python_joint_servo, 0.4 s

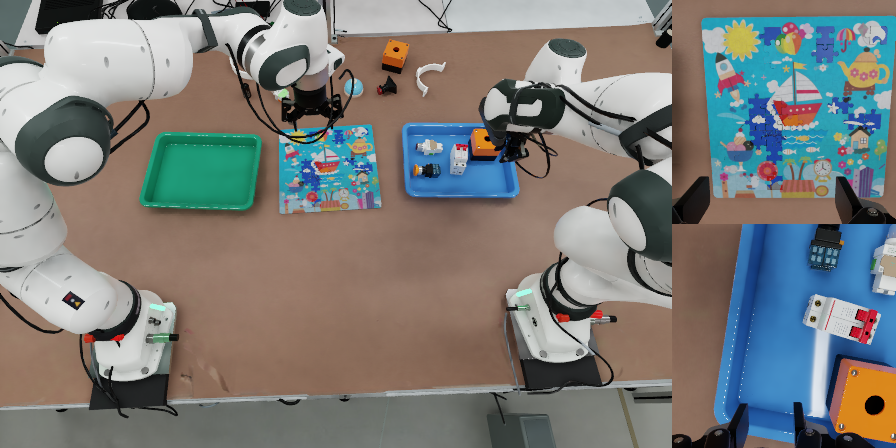R joints -36 -24 52 -157 30 137 -107, 370 -449 152, 0 0 -100, 99 14 0, 36. L joints -35 21 -15 -102 6 121 -53, 430 51 215, -2 -1 -100, 1 -100 1, 90. Camera -233 9 1076, 41 0 -91, -4 -100 -1
right.servo_j([-0.636, -0.420, 0.909, -2.742, 0.518, 2.398, -1.869])
right.gripper.move(0.036)
left.servo_j([-0.606, 0.372, -0.270, -1.772, 0.105, 2.117, -0.927])
left.gripper.move(0.090)

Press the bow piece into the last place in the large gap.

left.servo_j([-0.579, 0.266, -0.316, -1.789, 0.104, 2.029, -0.677])
